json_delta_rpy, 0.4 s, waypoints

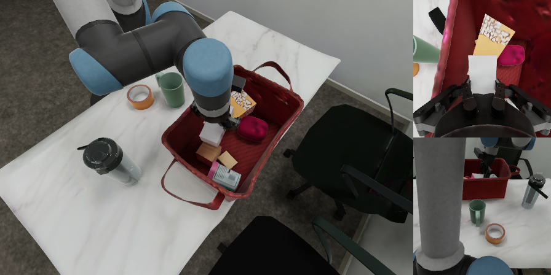R 595 11 124, -9 23 -97, 96 28 -2, 51. Camera 770 -222 603, -31 33 -89, 74 67 -1

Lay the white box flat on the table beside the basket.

{"arm": {"position": {"x": -0.1, "y": -0.4, "z": 14.2}, "rotation": {"roll": 0.0, "pitch": -0.3, "yaw": 0.0}, "grip": 0.59}}
